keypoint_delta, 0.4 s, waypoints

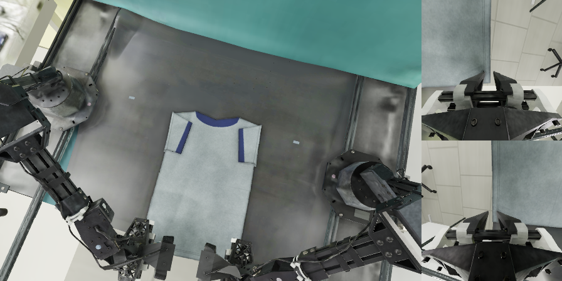R 48 780 -182, -30 95 -11, 21 18 96, 21. L -165 778 -136, 22 95 -20, -17 -17 -97, 21. Camera 804, 1 97 23, 100 -1 0

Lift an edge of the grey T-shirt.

R500499501505503521496495480 L499499501503503521496496480
